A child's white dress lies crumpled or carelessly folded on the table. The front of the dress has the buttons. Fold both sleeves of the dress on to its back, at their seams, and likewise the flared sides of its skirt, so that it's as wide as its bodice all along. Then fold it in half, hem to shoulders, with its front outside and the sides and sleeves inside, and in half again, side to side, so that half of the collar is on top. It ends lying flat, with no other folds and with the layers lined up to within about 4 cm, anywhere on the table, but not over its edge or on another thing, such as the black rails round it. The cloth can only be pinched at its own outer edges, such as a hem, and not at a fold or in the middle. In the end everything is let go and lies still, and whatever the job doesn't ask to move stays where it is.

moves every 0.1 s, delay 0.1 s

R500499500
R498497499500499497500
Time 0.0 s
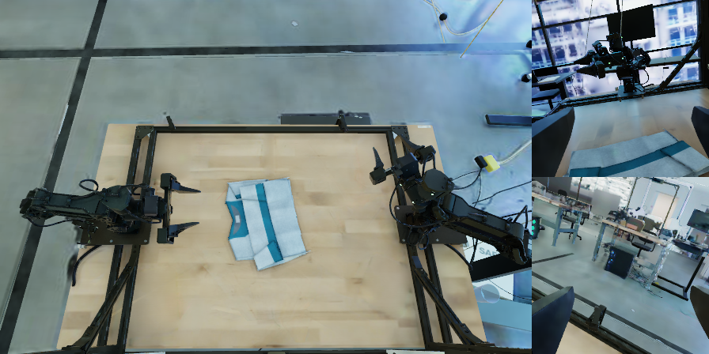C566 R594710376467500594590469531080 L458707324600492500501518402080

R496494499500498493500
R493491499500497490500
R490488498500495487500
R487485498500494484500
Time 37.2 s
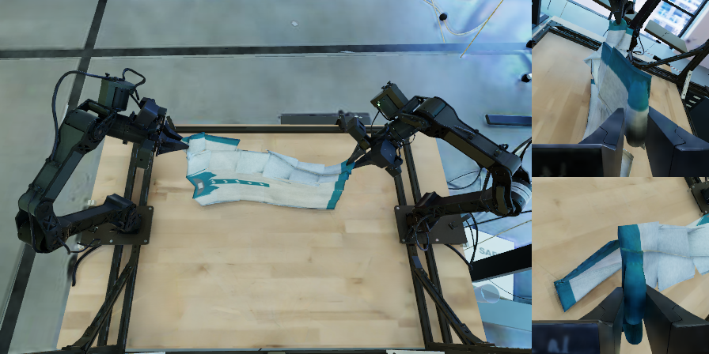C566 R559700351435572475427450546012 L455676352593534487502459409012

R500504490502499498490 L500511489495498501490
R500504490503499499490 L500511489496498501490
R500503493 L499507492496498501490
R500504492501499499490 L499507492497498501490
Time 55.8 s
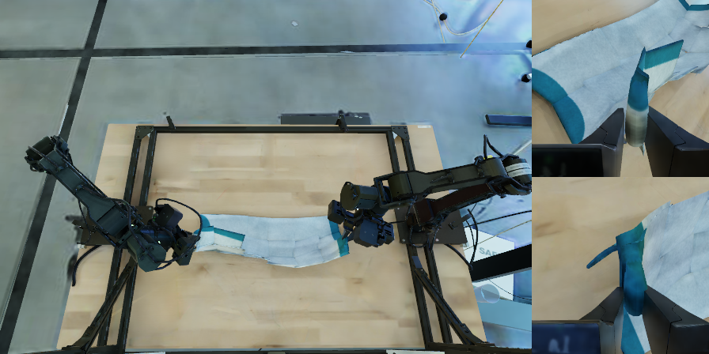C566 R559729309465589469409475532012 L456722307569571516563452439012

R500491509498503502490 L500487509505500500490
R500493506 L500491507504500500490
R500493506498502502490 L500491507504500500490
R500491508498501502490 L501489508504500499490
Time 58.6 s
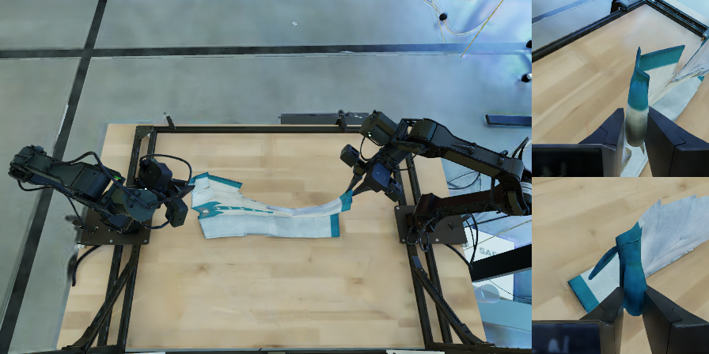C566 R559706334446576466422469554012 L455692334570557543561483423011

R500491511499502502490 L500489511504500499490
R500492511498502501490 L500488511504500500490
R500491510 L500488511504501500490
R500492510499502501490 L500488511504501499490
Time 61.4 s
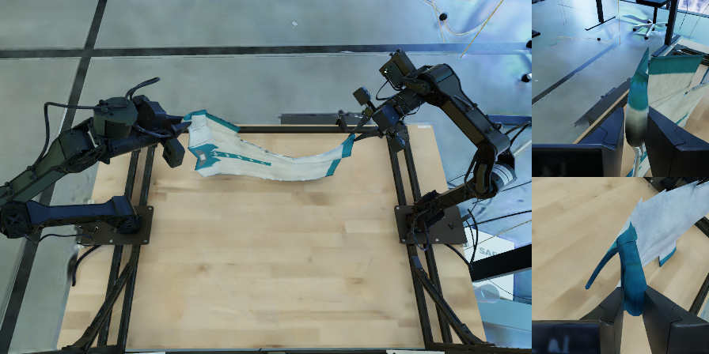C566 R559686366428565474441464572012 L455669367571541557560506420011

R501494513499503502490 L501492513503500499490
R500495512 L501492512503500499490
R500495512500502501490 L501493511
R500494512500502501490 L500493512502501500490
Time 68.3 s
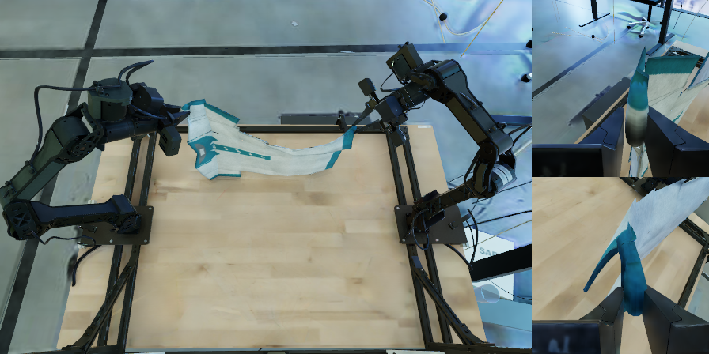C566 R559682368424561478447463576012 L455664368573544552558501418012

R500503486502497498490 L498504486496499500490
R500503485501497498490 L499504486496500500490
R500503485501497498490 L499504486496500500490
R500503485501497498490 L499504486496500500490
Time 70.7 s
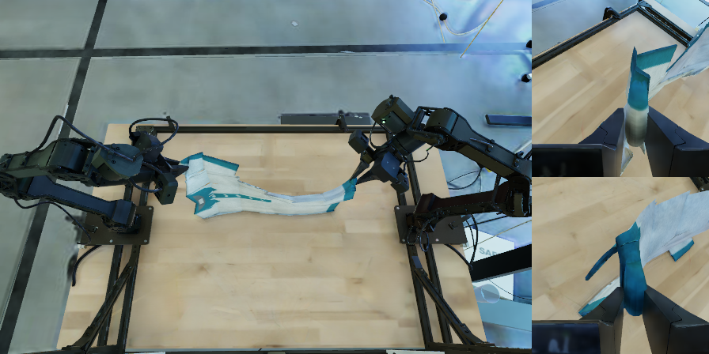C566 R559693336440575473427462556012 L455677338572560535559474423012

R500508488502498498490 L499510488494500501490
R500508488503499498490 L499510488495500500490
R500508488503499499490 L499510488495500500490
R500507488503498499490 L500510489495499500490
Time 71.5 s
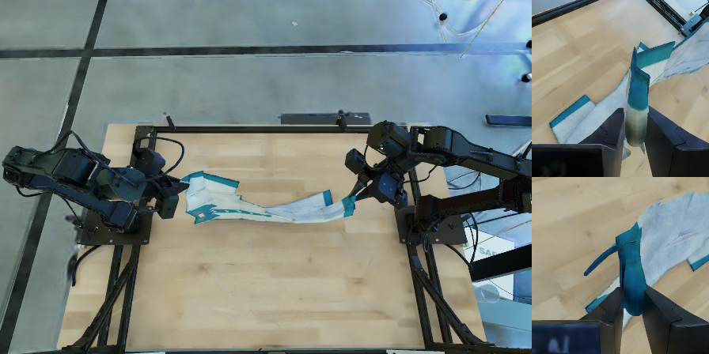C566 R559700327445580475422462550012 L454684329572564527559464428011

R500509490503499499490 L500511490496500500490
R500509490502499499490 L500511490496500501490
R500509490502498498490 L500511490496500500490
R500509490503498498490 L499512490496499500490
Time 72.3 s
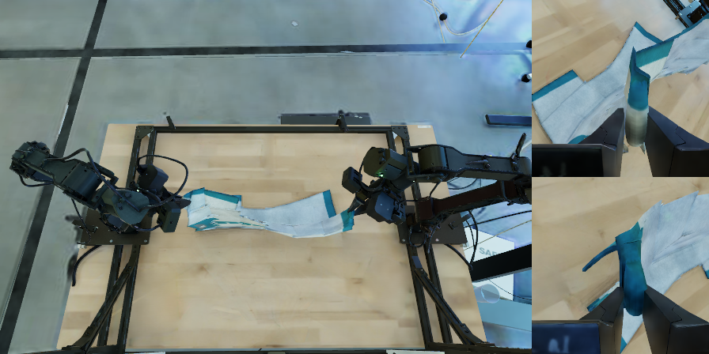C566 R559707319449583479419461543012 L454693322572566521560457432011

R500510491502499499490 L499512490496500500490
R500509491503499498490 L499512492496500501490
R500509491503499499490 L500512492496500500490
R500510491502499499490 L500513490496500500490
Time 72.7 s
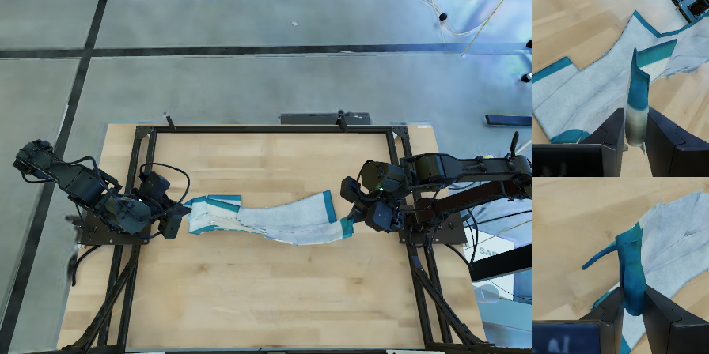C566 R559711316451585481417461540012 L454697318572568518560454434011

R499509493502500499490 L500511491496500500490
R499508492502499498490 L499510492497500500490
R500510492502499498490 L499512492497500500490
R500510491502499498490 L499513491497500500490
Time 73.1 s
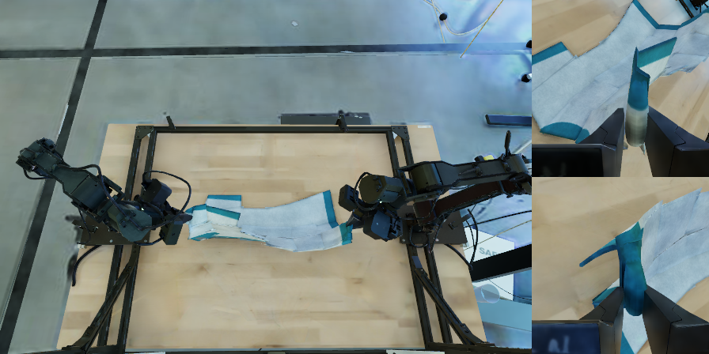C566 R559714312453586483416462538012 L454702314572568514559451436011

R500510491503499498490 L500512492496499500490
R500510492503499498490 L500511491496500500490
R500510492503499499490 L500512492496500501490
R500510492502499499490 L499513491496500501490
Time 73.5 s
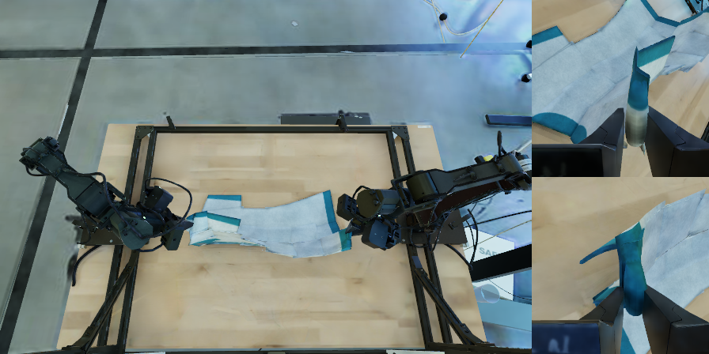C566 R559718309455588485414462535012 L454707311572569511560448439011

R499508492502499499490 L499512492497500500490
R500509493502499498490 L499512492497500500490
R500509492503499497490 L500512492497499500490
R500509491503499497490 L500513491496499501490
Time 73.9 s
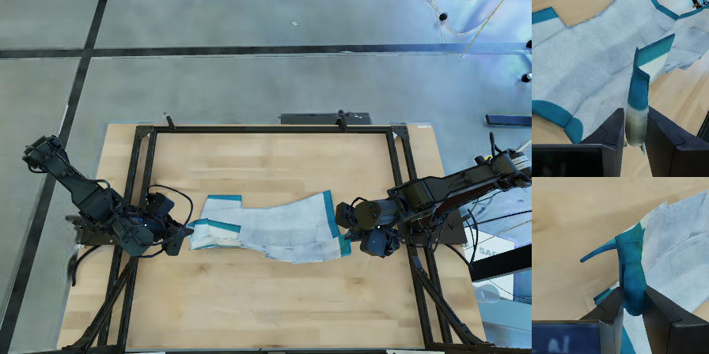C566 R559722305458590487413463532012 L453711308572569508560445442011

R499509491503498498490 L500513491496500501490
R499509491503498498490 L500513492497500501490
R499509491503498498490 L500513491497500501490
R500510491503499498490 L500513491496500500490
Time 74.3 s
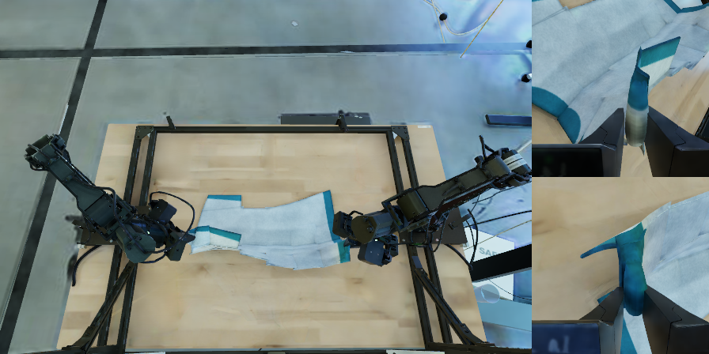C566 R559726302461592490410465528012 L453716305571570505561443445011

R500508493502499498490 L500511492496500500490
R500509493502499497490 L499512493497499501490
R499509493502498497490 L500513493497499502490
R500510491503498497490 L500514492497499502490
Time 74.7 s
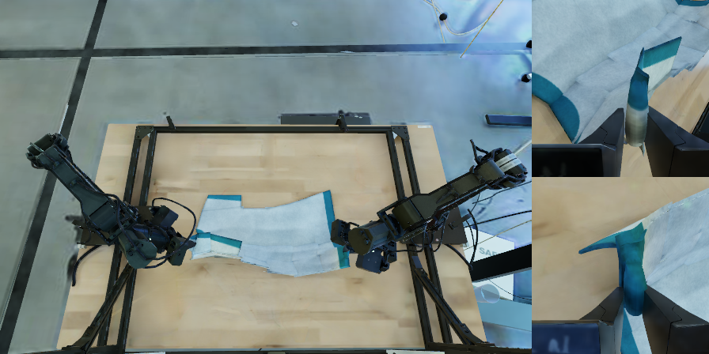C566 R559730299465593492409468525012 L453721301571571503561440448011

R499509492502499498490 L500513492496499502490
R499510492502498498490 L500513492497500502490
R499510493502498497490 L500513493497499502490
R500509492503498497490 L500513492497499501490
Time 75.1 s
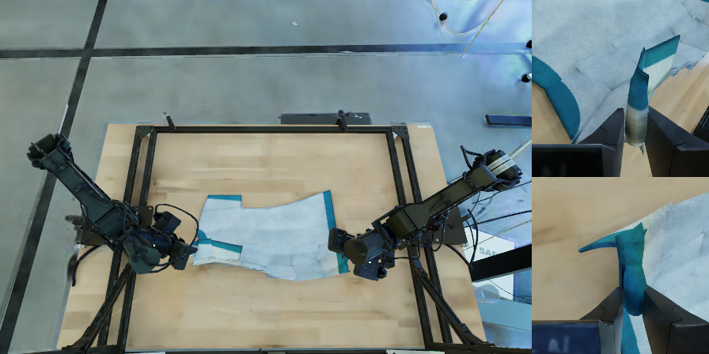C566 R559734296468595494407470522012 L454726298569572500563440451011

R500508493502499498490 L500512493497499501490
R500508494501499498490 L500511494497500502490
R499508496501499498490 L500511496497500502490
R499508496 L500511496497500501490
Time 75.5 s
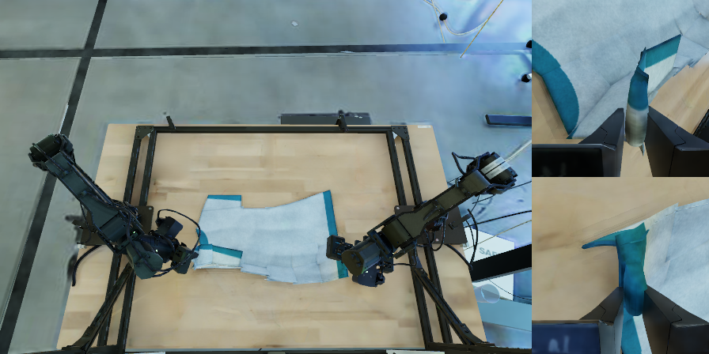C566 R559737293472596496406473519012 L454731296568573498565439454011

R499507496501499499490 L500510497498499501490
R500507497501499498490 L501508497498499501490
R500506497 L500508497
R500505497 L500507497498500501490
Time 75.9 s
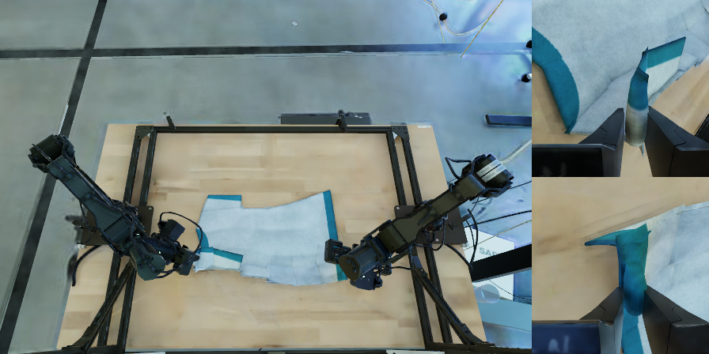C566 R559740292474597497405475517012 L454734295567574496566438457011

R500505498500499499490 L500506498
R501505498 L500506499499500501490
R500504498501500499490 L500505499
R500503498 L500505498499500501490
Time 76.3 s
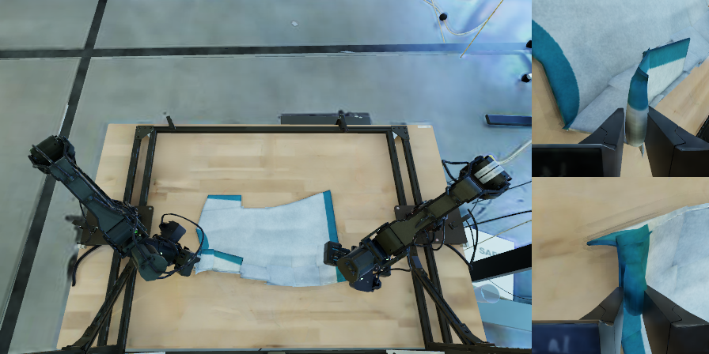C566 R559742291476597497404476517012 L454736294567574495566438458011

R499502498500500499490 L500505498
R499503499 L500504498499500501490
R500503499500499499490 L500504499
R500503499 L500504499499500501490
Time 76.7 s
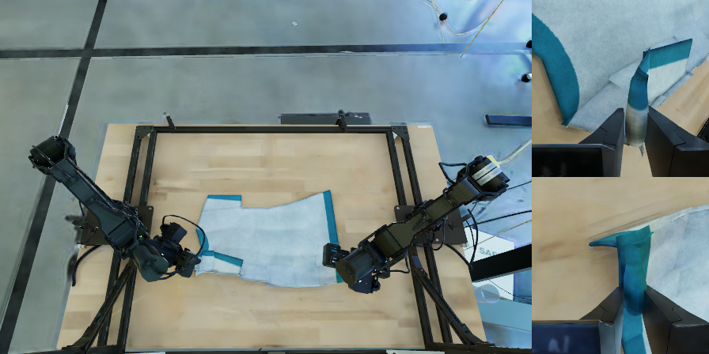C566 R559744290477597497404477517012 L454738293566575494567438458011

R500503499 L500505499
R500503499501500499490 L500504499498499501490
R501503498 L499505499
R500502498 L500504498
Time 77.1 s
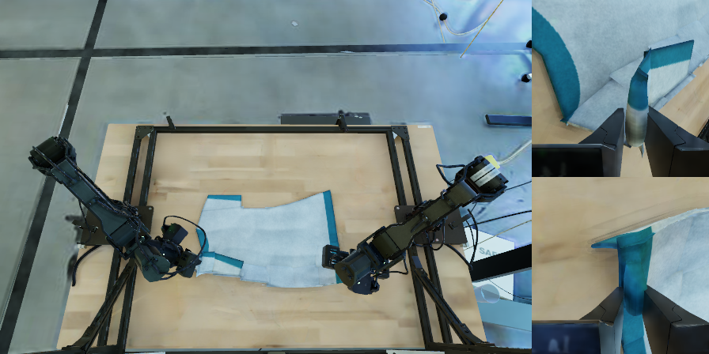C566 R559745290478597498404478515012 L454739293565575493567438460011

R500503498500499499490 L500504498
R500503499 L500503499
L500502500
hold
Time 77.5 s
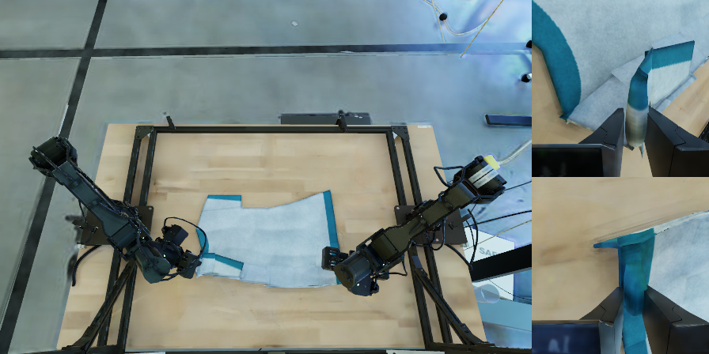C566 R559746289479598498403479515012 L454740292565576493568438461011

hold
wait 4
R500503506501500499490 L500506499497500500490
R499506511501499498490 L501511497496500500490
R499507514502499498490 L501514497496500501490
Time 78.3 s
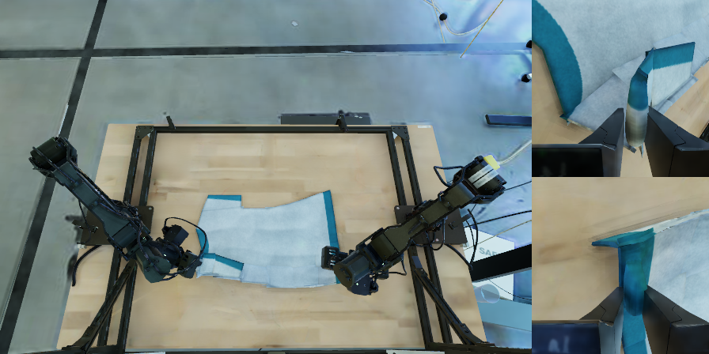C566 R559746290479598498403480515012 L454742292565575491568437462011

R499507513 L501513497496500500490
R499507513501499498490 L501514498496500500490
R499507514501499497490 L501513497496500500490
R500504508 L500508498
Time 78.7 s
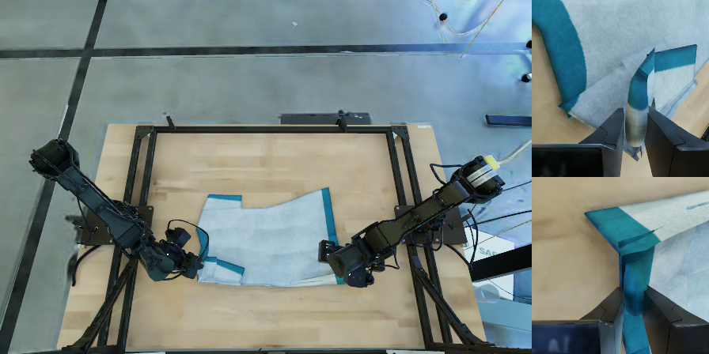C566 R558749296482598500402482513012 L455747291565575487568435466011

R501504508503499498490 L501505503498500501490
R501506511505499497490 L501505509498500501490
R500507514505499496490 L502505511
R500506514505498497490 L501505509498501500490
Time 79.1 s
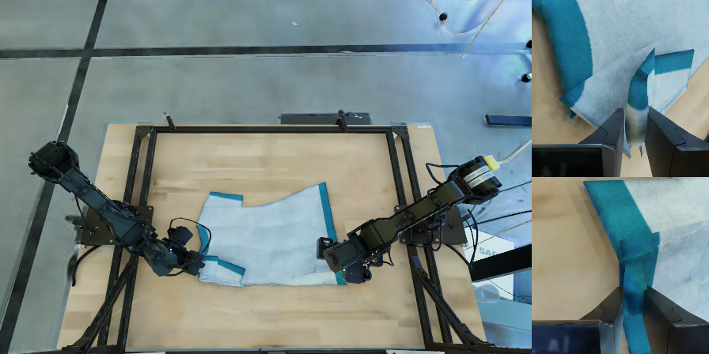C566 R558751300486599503402486511012 L455750293564575485569435468011

R500506514505498497490 L502504510497500500490
R501505510504499497490 L501502506
R501505509505500497490 L501501509
R500505510506499498490 L501500512
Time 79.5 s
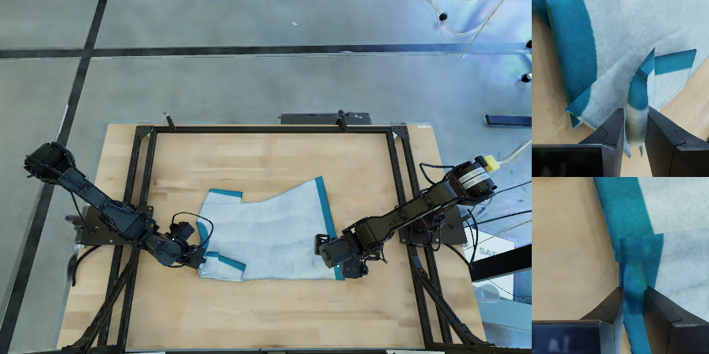C566 R559753304490599509401489508012 L456751296564575483569434471011

R500505512507499498490 L501502515
R500506512507499498490 L501501513
R500505510506500498490 L500501511
R501502505503500499528 L500500506499500500527
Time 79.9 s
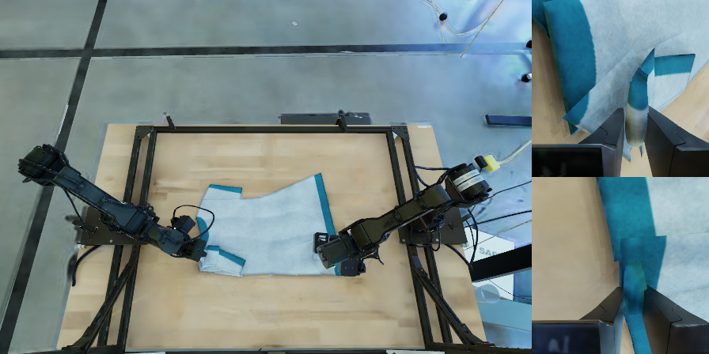C566 R559755308493598518401492506012 L456751301564575482569434471011

R500500501501500500528 L500500501499500500527
R500500500500500500522 L500500500500500500522
R500500501500500500505 L500500500500501500505
hold
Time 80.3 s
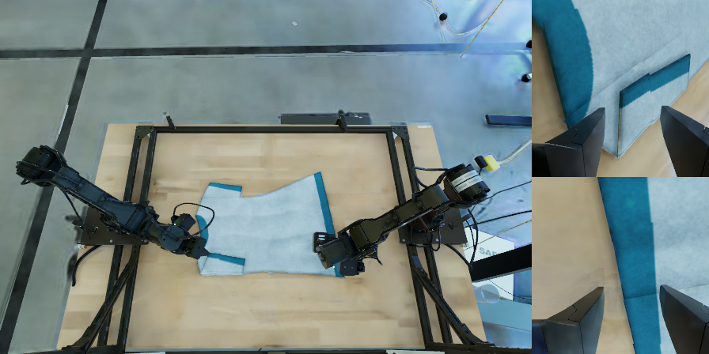C566 R559756309493598520400492505038 L456752302564575482569434471037

hold
hold
R501494499 L496495501
R501488498 L493491502
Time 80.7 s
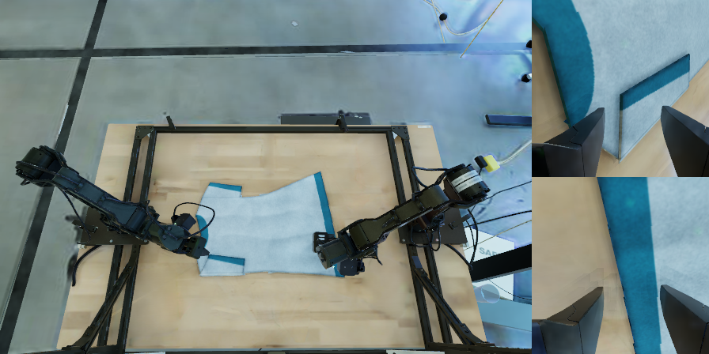C566 R558755309493598519401492505038 L455751302564575481569434471037

R501486497 L491488503
R501485497 L492487503
R501485497 L492487502
R501485498 L492487502
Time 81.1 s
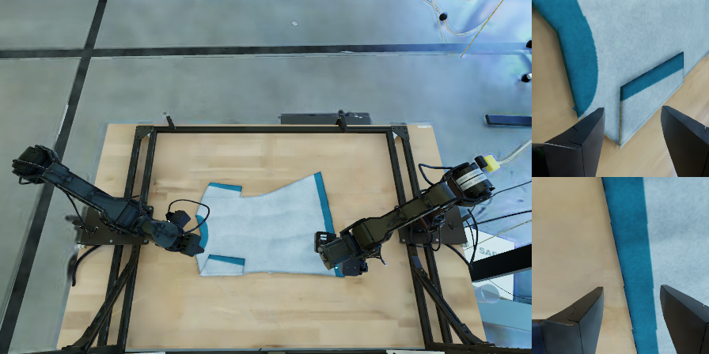C566 R559750308493598520400492505038 L452747303564575481569434470037

R501486498 L492487502
R501487498 L493489503
R500493499 L496494502
R499498500 L499498500
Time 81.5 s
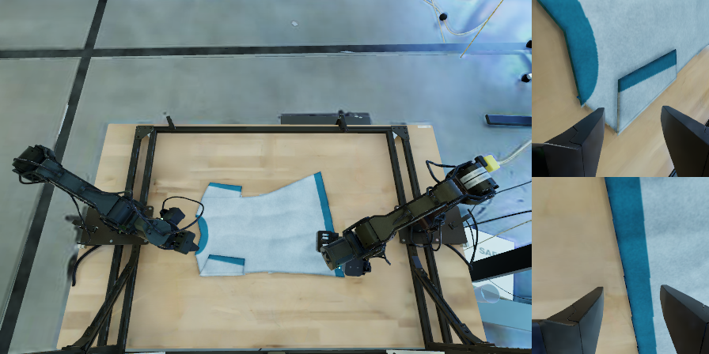C566 R559745307493598520400492505038 L449743304564575482569434470037

hold
hold
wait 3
L501499502502500500500
L502499504505501501500
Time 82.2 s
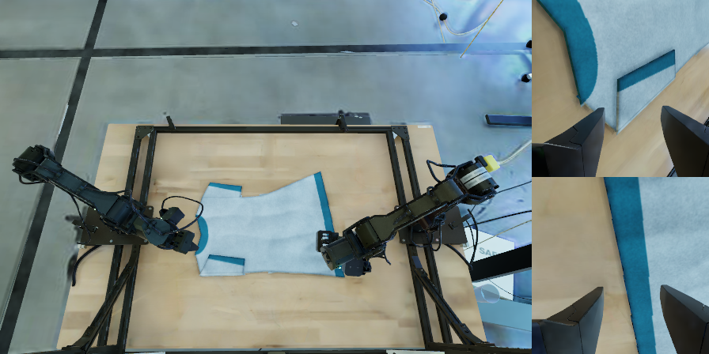C566 R559745307493598520400492505038 L449743304564575482569434470037

L504497506507503501500
L506496507509504502500
L507496509510505503500
L509496511512506503500
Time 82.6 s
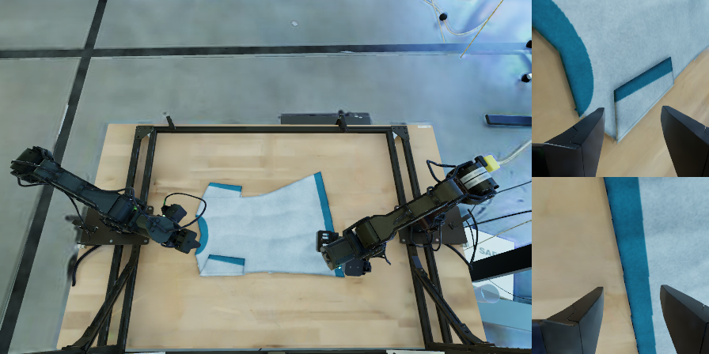C566 R559745307493598520400492505038 L451741306562577486568438462037

L510496513513507504500
L511495514514508505500
L511496516514509506500
L512496517514510507500
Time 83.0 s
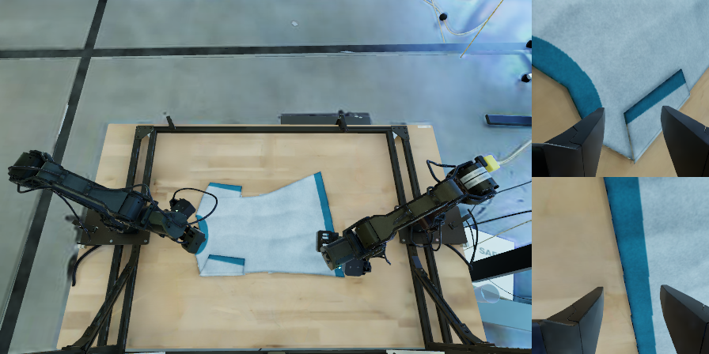C566 R559745307493598520400492505038 L454740312555584495568452444037

L512497519515510509500
L512497521515511510500
L513498523513512510500
L513499524512513511500
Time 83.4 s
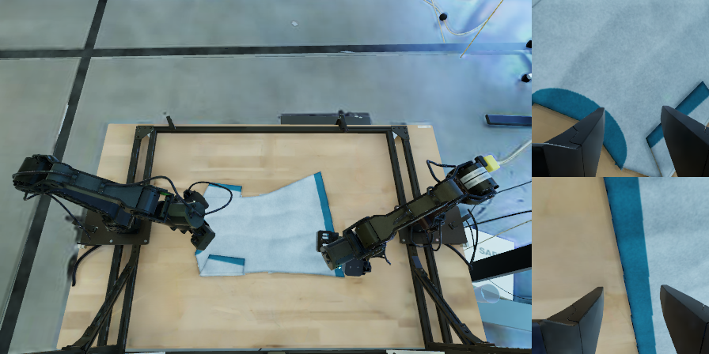C566 R559745307493598520400492505038 L459739320543590504563473427037

L513499524511514512500
L512500526510515513500
L511501527508515513500
L510502527506515513500
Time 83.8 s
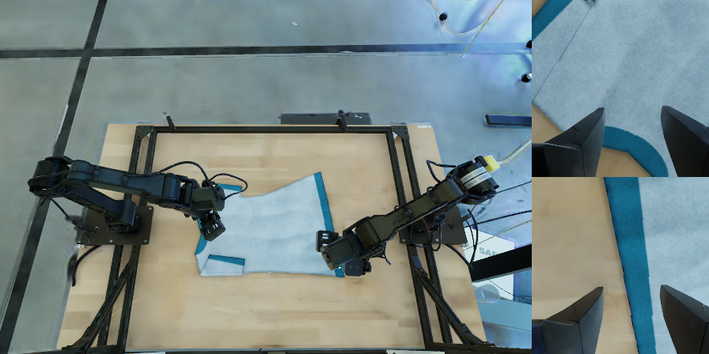C566 R559745307493598520400492505038 L464738330528596510550494413037

L509503528505514513500
L508504529503514512500
L507505529501514512500
L505505529500514511500
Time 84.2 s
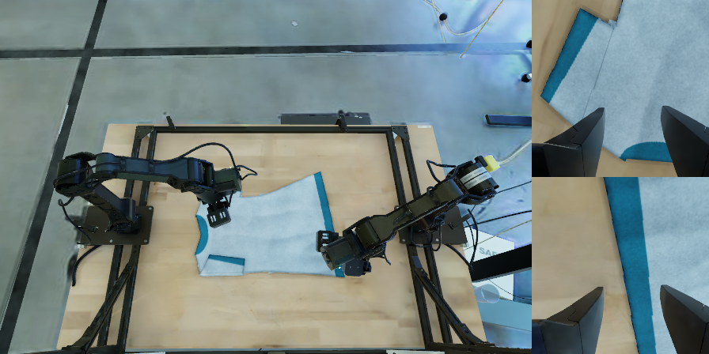C566 R559745307493598520400492505038 L467740341512599510532506405037

L504506527499514511500
L503507526498513510500
L501507525498512509500
L500507523497511507500
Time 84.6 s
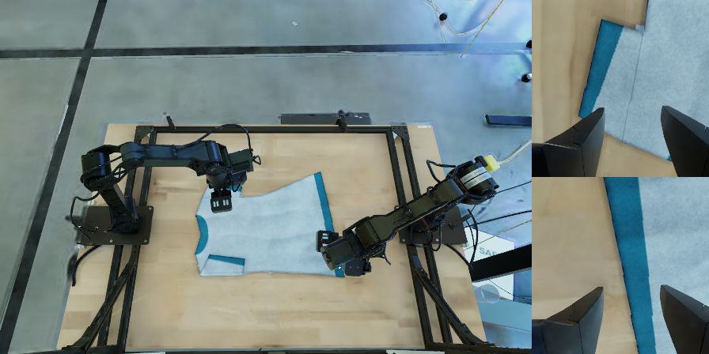C566 R559745307493598520400492505038 L468742352499600506513506401037

L500506520497510506500
L499505518497508506500
L499505515497507505500
L499504512497506503500
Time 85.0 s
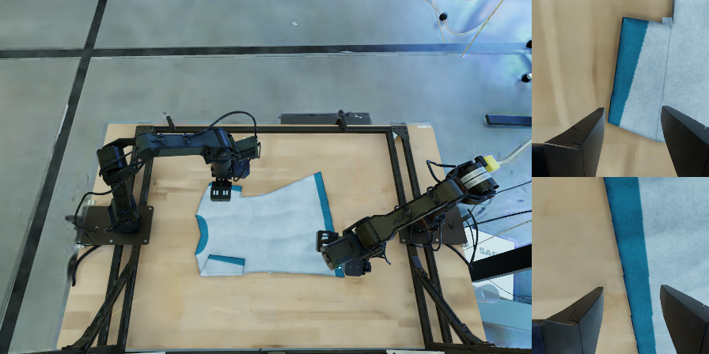C566 R559745307493598520400492505038 L467745359491600501499501400037

L499503509498504502500
L499502505
L499501502
hold
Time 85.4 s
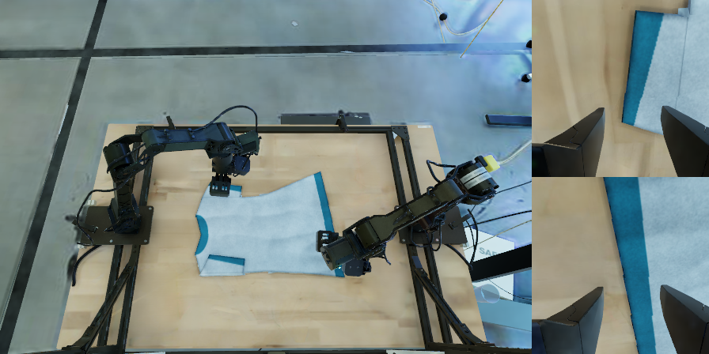C566 R559745307493598520400492505038 L467746363488599499495499400037

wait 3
R500500499500501500500
R500500498499504499500
R500500496498507499500
R500500495498511498500
R499501493497515497500
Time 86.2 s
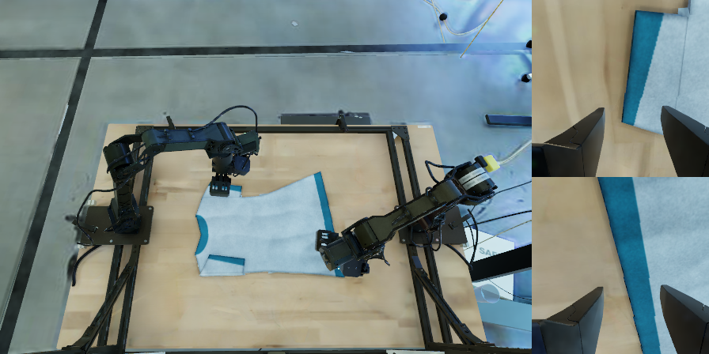C566 R559744307495598519401493512038 L467746363488599499495499400037

R499500492497518497500
R500501491497520496500
R499501490497522496500
R500501489497525495500
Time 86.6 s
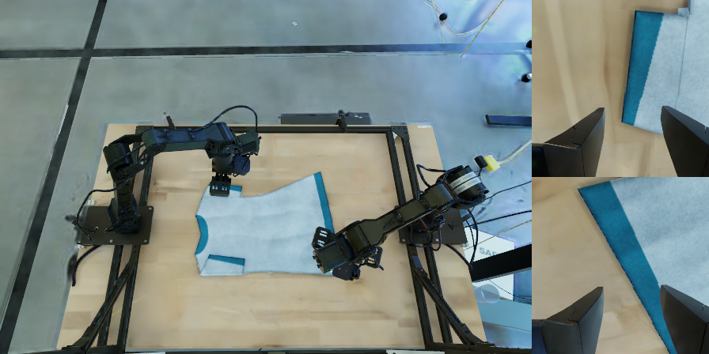C566 R558745303503599516407497537038 L467746363488599499495499400037

R500501488498527494500
R499500488499528494500
R499501487500528493500
R499500487501529493500
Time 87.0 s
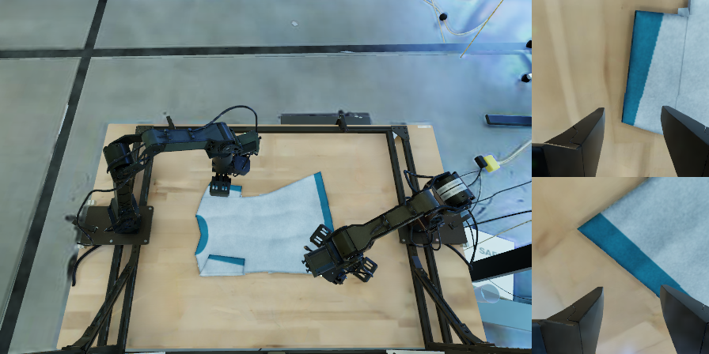C566 R558745299516598511427504568038 L467746363488599499495499400037

R500501487501529493500
R500500488502528492500
R499500488503528492500
R499500489504526492500
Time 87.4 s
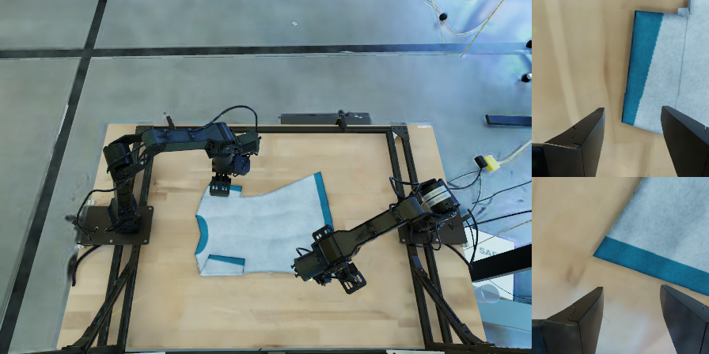C566 R558745294528596505460507591038 L467746363488599499495499400037

R500500489504525492500
R499500490504522493500
R499500491504519494500
R499501493504517494500
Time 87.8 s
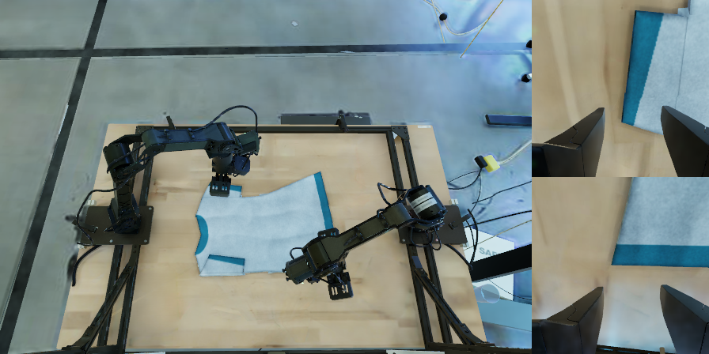C566 R558745289538592500492503600038 L467746363488599499495499400037

R500501495504514495500
R500500496503510496500
R500500497502506498500
hold
